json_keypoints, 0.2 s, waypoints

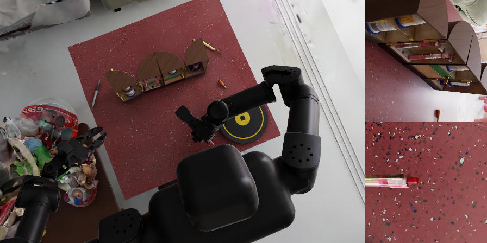R 210 -84 68, -4 -7 -100, 41 -91 5, 9. L 358 293 223, 36 -81 -47, -92 -40 0, 17. Camera 138 42 1349, 12 -5 -99, -38 -92 0
{"right": {"points": [215.0, -75.3, 188.0, 204.2, -70.9, 67.7, 216.1, -97.3, 69.2]}, "left": {"points": [315.7, 390.3, 279.4, 341.3, 285.7, 223.2, 375.3, 300.6, 223.3]}}

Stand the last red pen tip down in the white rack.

{"right": {"points": [225.0, -65.6, 192.7, 229.0, -63.0, 72.4, 236.5, -81.5, 73.9]}, "left": {"points": [315.6, 390.2, 279.5, 341.4, 285.7, 223.3, 375.2, 300.5, 223.4]}}
